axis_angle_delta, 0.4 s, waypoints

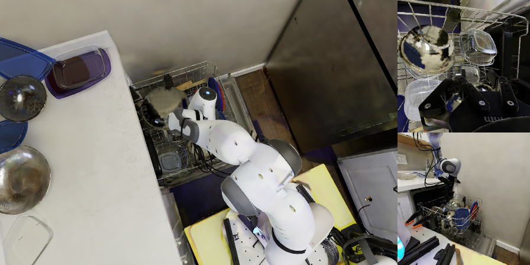R 519 181 -130, -13 35 -93, 14 93 34, 51. Camera 276 224 1160, 17 -8 -98, -41 -91 0

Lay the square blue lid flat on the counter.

position: -0.3 -10.3 -0.2; rotation: -0.99 -0.03 -0.16 33.5; gripper: 5.0
